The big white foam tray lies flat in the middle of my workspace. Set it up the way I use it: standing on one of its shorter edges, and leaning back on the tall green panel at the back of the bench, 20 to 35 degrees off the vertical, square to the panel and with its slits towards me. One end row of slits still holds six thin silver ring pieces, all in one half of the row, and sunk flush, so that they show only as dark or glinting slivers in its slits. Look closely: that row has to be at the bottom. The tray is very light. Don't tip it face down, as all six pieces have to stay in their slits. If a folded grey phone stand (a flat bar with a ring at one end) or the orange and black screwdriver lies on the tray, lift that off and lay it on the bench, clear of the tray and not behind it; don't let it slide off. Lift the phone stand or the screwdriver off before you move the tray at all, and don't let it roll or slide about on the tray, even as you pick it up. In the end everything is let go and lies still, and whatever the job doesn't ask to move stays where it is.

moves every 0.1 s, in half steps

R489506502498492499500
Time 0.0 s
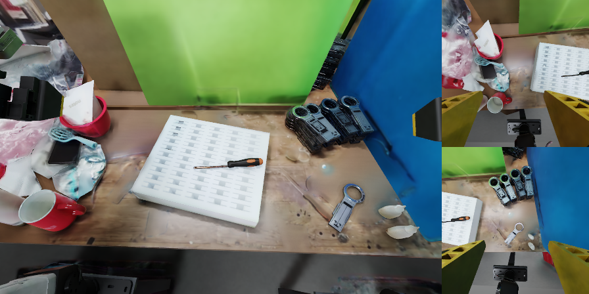C557 R591564301501588547600502494094 L416563314502587550600502492094

R477512505497486498500
R457522508496474495492
R442530515495464494492
R432534515496458492491
R430534516496454492495
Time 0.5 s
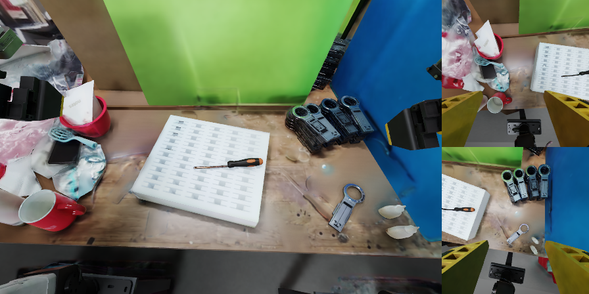C557 R580569303494590543599500514083 L416563314502587550600502492094

R430538516494452491492
R428538517494452491494
R427540519494450491491
R427540516494450491494
R427540516494450491492
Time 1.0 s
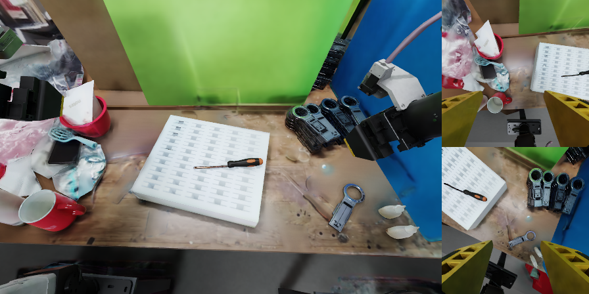C557 R565577306486592536589496546070 L416563314502587550600502492094

R427540516494450491494
R427540516494450491492
R427540516494450491494
R425540515494450491492
R424538517496450492495
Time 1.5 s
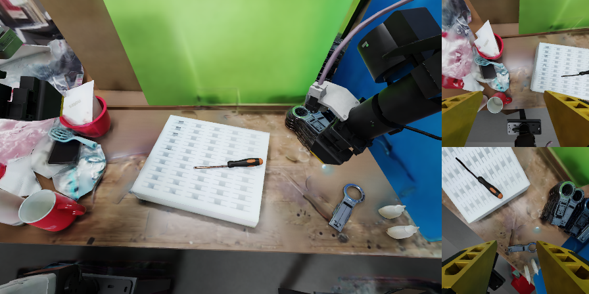C557 R551586309482595524569495572057 L416563314502587550600502492094

R423534518497448493494
R422530523499448494500
R420528526500448497495
R418530525500448497500
R440516518502462501500
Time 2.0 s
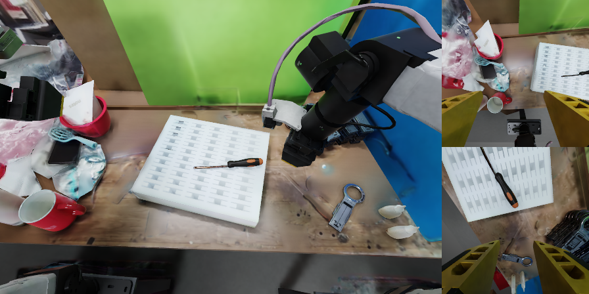C557 R537597312482598512543497590049 L416563314502587550600502492094

R438518517502462501500
R433522521502460501500
R440518518500466503500
R438528514499464502500
R438524517499464502500
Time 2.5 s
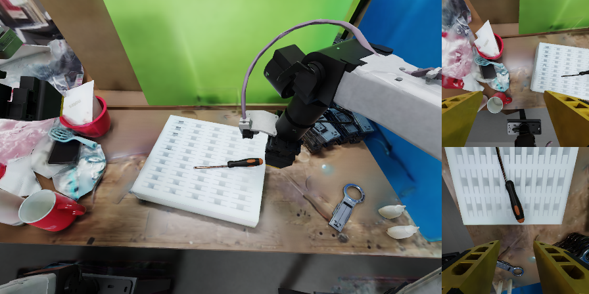C557 R528603314484598505522498598049 L416563314502587550600502492094

R440522516500466503500
R445524512499470502500
R453518511500474503500
R455512512499476504500
R461510509499478504500
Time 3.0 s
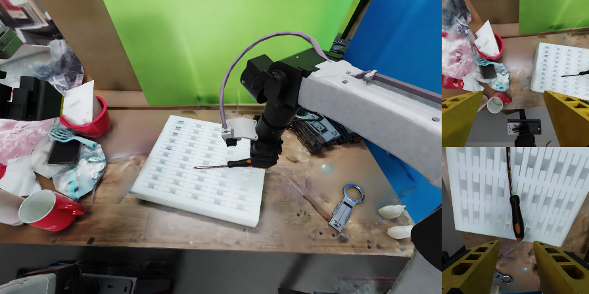C557 R520609317485599501505500600049 L416563314502587550600502492094

R465508507499482504500
R470504503499486504500
R470502503499488504500
R470504503499488504500
R470506503498488503500
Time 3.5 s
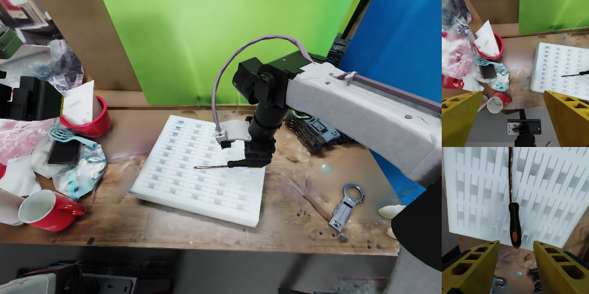C557 R517612318485599500498500600049 L416563314502587550600502492094

R472506502498488503500
R474502501499490504500
R481498499499492504500
R483496500499496504500
R483494500499496504500
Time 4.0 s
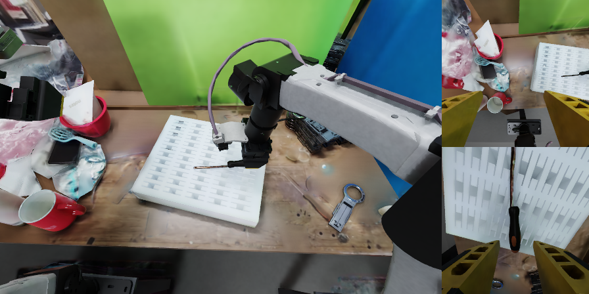C557 R516613318486599499494500600049 L416563314502587550600502492094

R483494500499496504500
R483496500
R487498498
R492500497
hold
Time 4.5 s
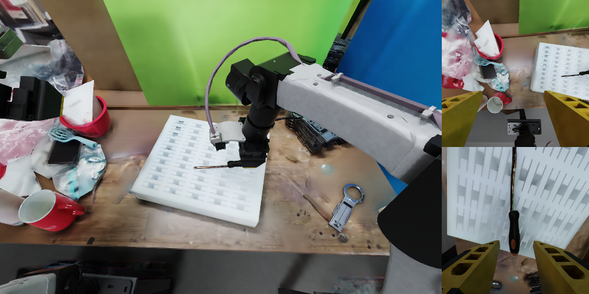C557 R514613318484599498493501600049 L416563314502587550600502492094

hold
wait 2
R496516495
R494530491500498500500
R497532488
R500536486
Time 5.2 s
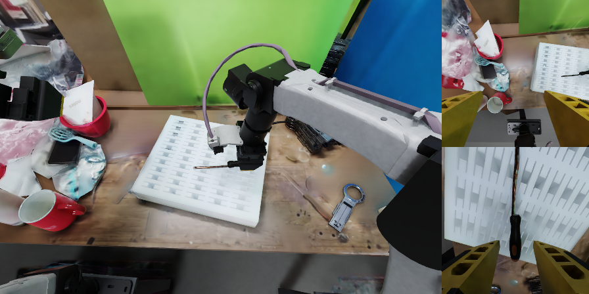C557 R512615317484599498491500600049 L416563314502587550600502492094

R503534490
R505536489
R505532489
R504522491
R504522491
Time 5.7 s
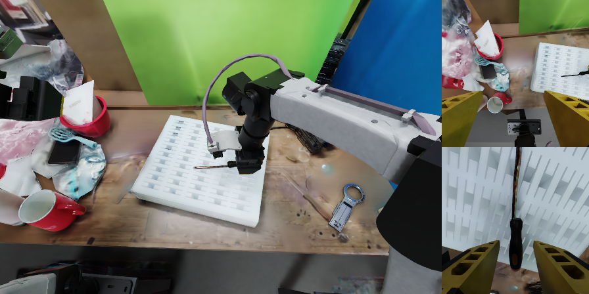C557 R512619317483599498491500600049 L416563314502587550600502492094

R506524492
R506528492
R506528492
R506524492
R509520491
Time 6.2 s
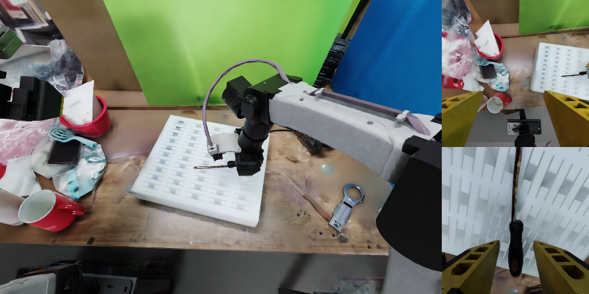C557 R512622317483599499491500600049 L416563314502587550600502492094

R507518493
R507518493
R506516492
R507516493
R507512493
R504506498
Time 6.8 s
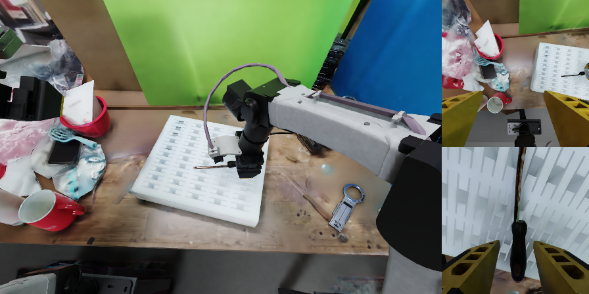C557 R512624316484599497491501600049 L416563314502587550600502492094

R501502498
hold
hold
R502500501500500500461
R502500501500500500461
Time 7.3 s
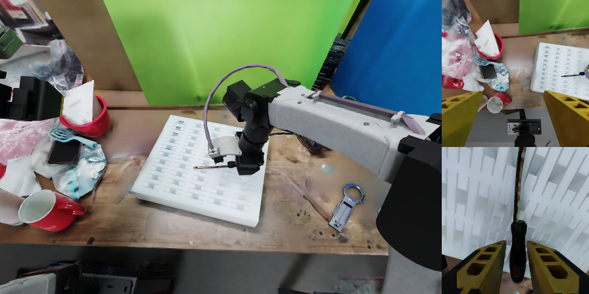C557 R512624316484599497491501600026 L416563314502587550600502492094

R500500500500500500481
R501500498500500500488
R503500500500500500488
R503500500500500500488
R501486498
R501474498
R500454503
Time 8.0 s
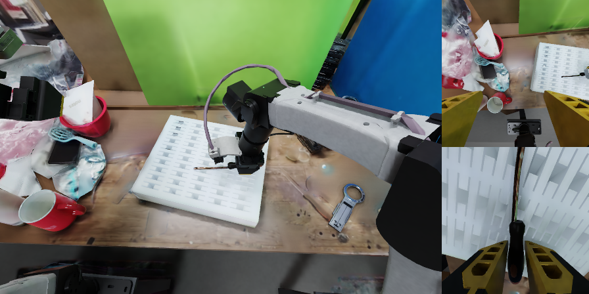C557 R513623315485599496491503600023 L416563314502587550600502492094

R498434506
R491432516506500505490
R490438517508500506490
R492456514506500505490
R493468513506500505490
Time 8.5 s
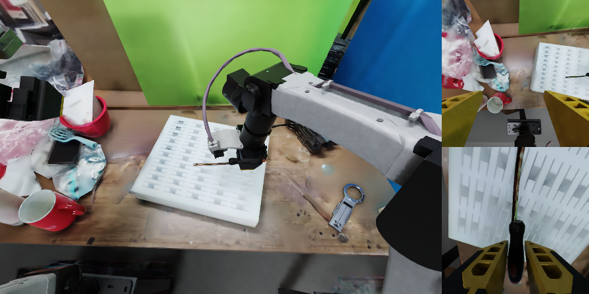C557 R513616315485599495491504600023 L416563314502587550600502492094

R495476511506500505490
R493478510506500505490
R494478508505500503490
R495478506
R496478509505500503490
R495484506
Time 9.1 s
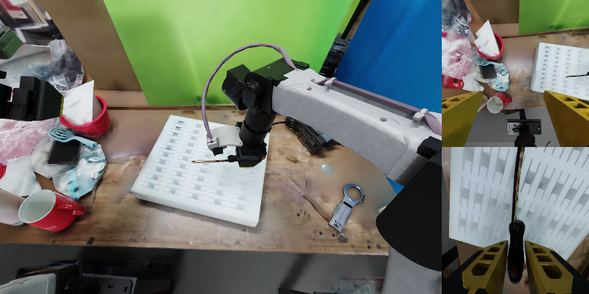C557 R512614316484599497491502600023 L416563314502587550600502492094

R499490502
R499494502
R500496500
R500496500
R500496500
R500496500
R500496500
R500496500
hold
R500496500
hold
R500496500
R508496499502508501490
R518496496502518501490
R533498489500530500490
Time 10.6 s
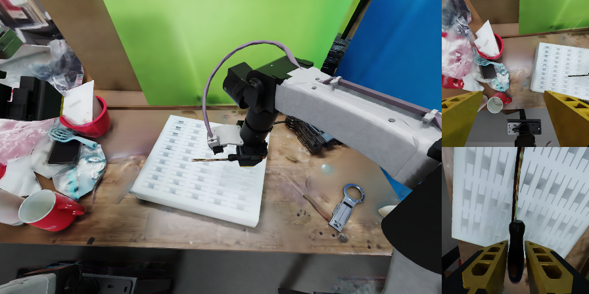C557 R513613315483599498494501600023 L416563314502587550600502492094

R545504488498540499490
R557510489497548498490
R563514488498554496490
R564514487496556495490
R567512486496558495490
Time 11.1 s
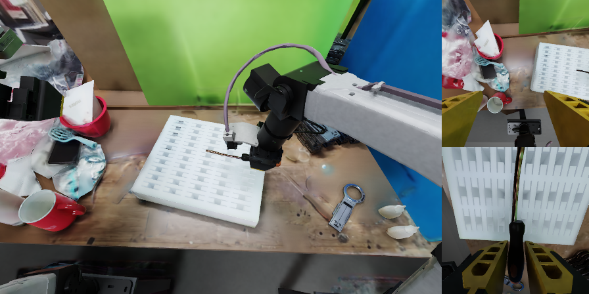C557 R522612313482598503522501597023 L416563314502587550600502492094

R565514488496560495490
R567514489497560493490
R568516487497560493490
R568516487499560494490
R568516487499560494490
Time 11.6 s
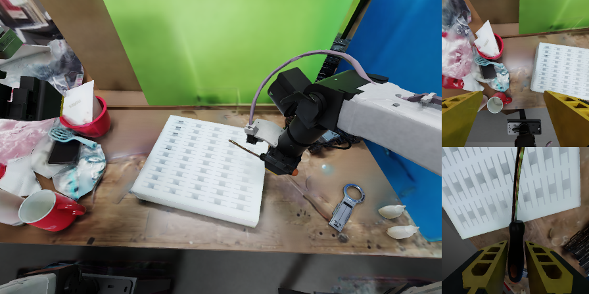C557 R533611311484598509555501584023 L416563314502587550600502492094

R568516487497560493490
R568518487496560495490
R568518487496560495490
R568518487497560493490
R567516486497560493490
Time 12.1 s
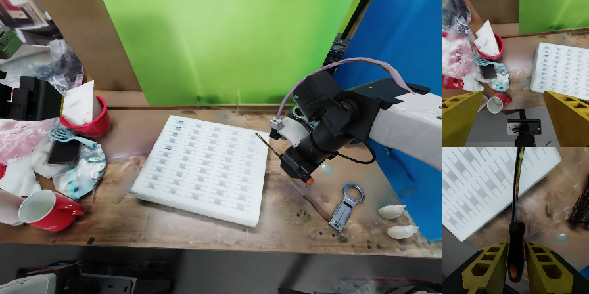C557 R543611308487598513580503560023 L416563314502587550600502492094

R567518486497560493490
R568518487497560493490
R568520487497560493490
R569520486497558493490
R567546486497556493490
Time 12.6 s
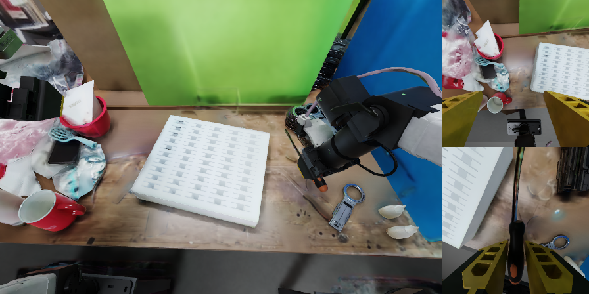C557 R554611307492598516596503529023 L416563314502587550600502492094

R564568487497554493490
R548592485495540494490
R534602483493526493490
R523596485493516493490
R521602481491510491490
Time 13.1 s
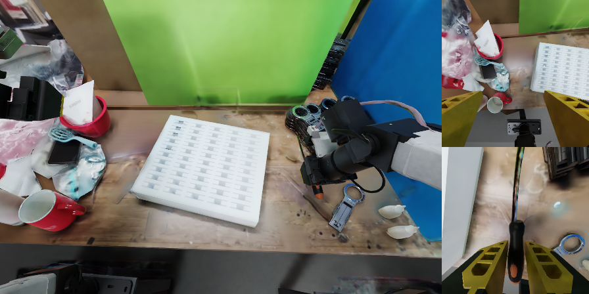C557 R559624307494598521599504511023 L416563314502587550600502492094

R521610481489508492490
R521600478487506491490
R522582476485506490490
R521556478489506492490
R520542480490506490490
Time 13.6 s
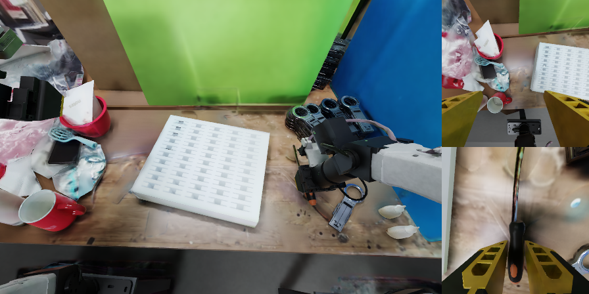C557 R559635307495598520599504510023 L416563314502587550600502492094

R518536481491506491490 L507516507496502499489
R518534481491504491490 L512532514491504499489
R518534481491504491517 L521556525485506497474
R518534481491504491517 L529572535481508496478
R516528484490504493512 L528566530481506496490
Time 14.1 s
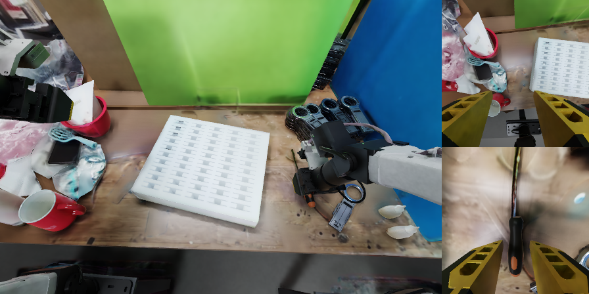C557 R560637305497598518600502509039 L419572317505590543599500488063

R511502491494504495500 L526566529481506496478
R508478496 L528568530481506496478
R503464500 L528566530482506497490
R497432515507500500500 L529572528481506496482
R491402526513500502500 L529570528482506494482
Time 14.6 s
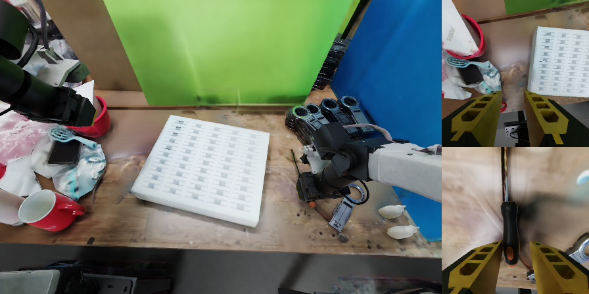C557 R562636301500600509600499508039 L423585323508595531599497484028

R489390532518502503500 L529570528482506494491
R470406538527508507488 L532576528482506494486
R454426536530514509488 L535578527480506493486
R447442529527516510494 L534572522483506493494
R441454534532522511487 L534576522481506492500
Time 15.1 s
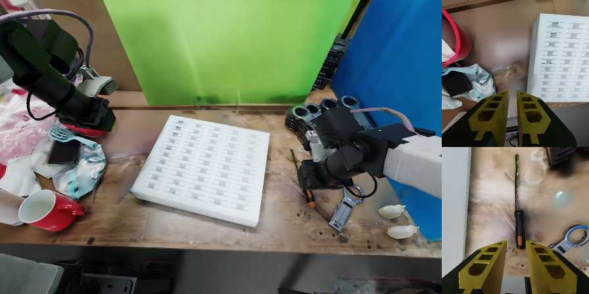C557 R557624305499598521600501502024 L428600329510598519598494480010

R439462537533524512487 L534578522483506493500
R445468529530524509494 L532574521483506493500
R457478516523524509492 L529568514483506493490
R466484510520522507492 L526558511487504493490
R470486508518518506500 L526548511490504493500
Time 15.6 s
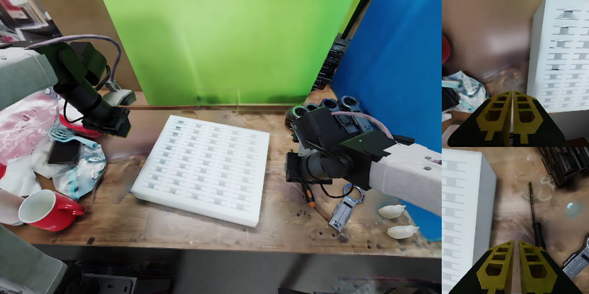C557 R547622311497593537599507490005 L431613334511599509597491477000

R475484507515516506500 L524542507492504494500
R479486505514512505500 L521536505493502493500
R485486504512510504500 L518528503495502494500
R486486502510506503495 L517526500495502494500
R486486502509506501495 L517526500494502495500
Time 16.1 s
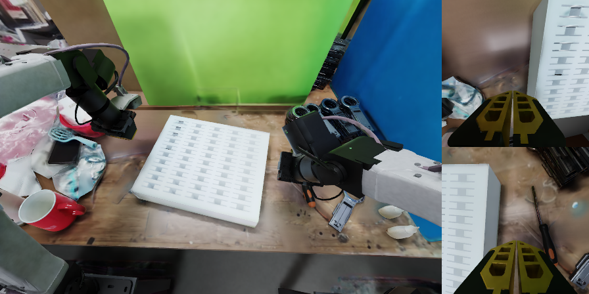C557 R544622312499590543598510483000 L432617335512599507597490477000

R486486502509504501500 L517528500492502494500
R485488504509504504500 L516528502492502494500
R485490504509504504500 L516526504495502494500
R488492499506502502500 L516518504496502495500
R491492499 L515510503
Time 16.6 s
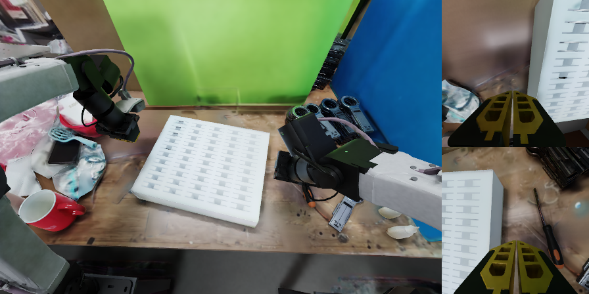C557 R542621313499589546597512481000 L433621335513599504597488477000

R493490500 L514508500
R494492498 L513506502
R493492500 L513506502
R491492499 L513506502
R494492498 L510504503
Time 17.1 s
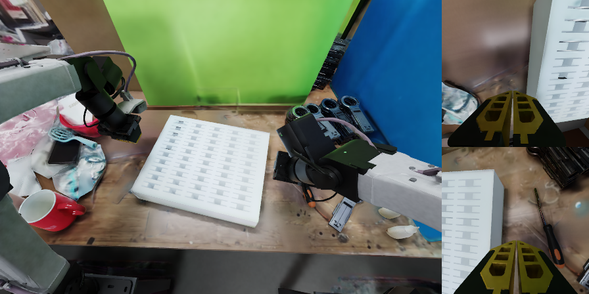C557 R541621312499589546597511481000 L434622335514599502596487476000

R497492500 L508500503
R499492502 L505498503
R499492502 L502496504
R499492502 L502496504
R499494502 L499498504
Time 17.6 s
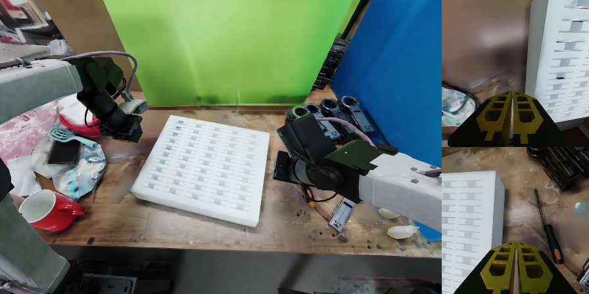C557 R541620312499588547597512481000 L435622335515599502596486476000

L499498504
L499498504
L499498504
hold
hold
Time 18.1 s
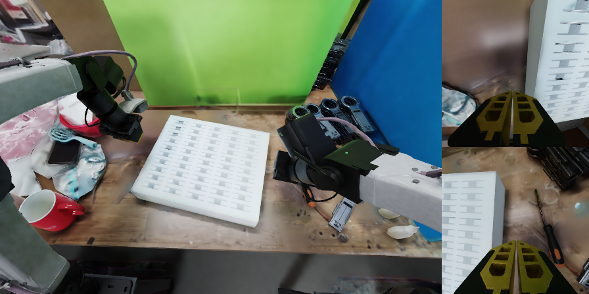C557 R541620312499588547597512481000 L435622336515599503596486476000

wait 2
R497518500 L501518498
R497536500 L501536498
R498568496 L503566490
R501596488492500494500 L506592475492500501500
R503594485487500493500 L505584469489500502500
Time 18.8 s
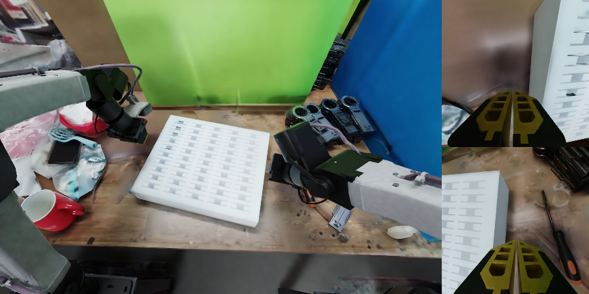C557 R539626314496586551597515482000 L436630339515599508596487475000

R492584487487502493500 L518568464487500501500
R475568497492502494500 L531552468492500501500
R467556498494502495500 L538540468492500501500
R470542501494504495500 L536532464492498501500
R483518517497498498500 L515522459492490501500
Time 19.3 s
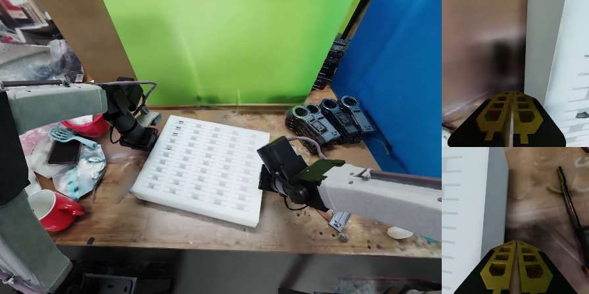C557 R535636313499588548598511482000 L441637337514599507596488476000

R487508528499490502500 L508518447491486499500
R490506542498474503500 L509510425491476499500
R490504552498464503500 L511500409492470497500
R485506558497454505500 L513492403494464495500
R478504558497448505500 L513490406496458495500
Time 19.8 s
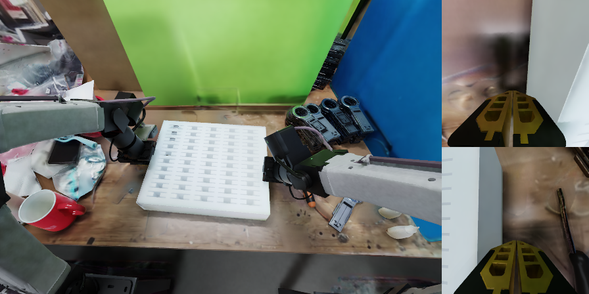C557 R538637321496588548599508493000 L441640325512599507599489493000

R469504557495444506500 L514490412498456496500
R466504554495442506500 L517490411499454494500
R460506552496440509500 L521490416499454494500
R456508547494440508500 L523490416499454494500
R451510544493440510500 L527490421502454494500
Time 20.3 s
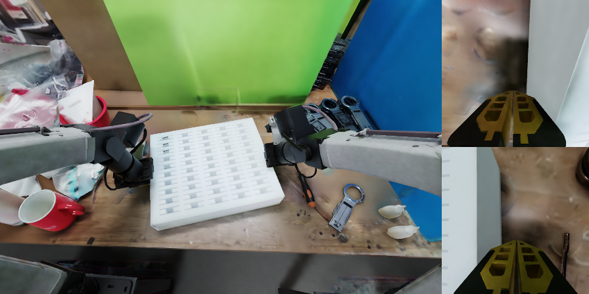C557 R538636333485588545598507520000 L443640308508599509597490520000

R448510541493440510500 L529492422502452494500
R442510540495440511500 L532492425502452494500
R440510536493440513500 L534492428503452495500
R436512531493440513500 L536492432503450495500
R430512529493440513500 L538494434503448495500
